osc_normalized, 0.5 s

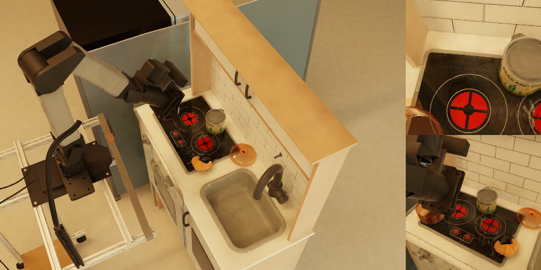R 336 61 88, 68 10 -72, 13 -99 -1, 25. Camera 24 -766 1139, 27 54 -80, 89 -45 0

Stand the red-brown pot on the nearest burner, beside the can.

[-0.034, 0.080, -0.050, -0.014, 0.068, 0.060, 0.31]
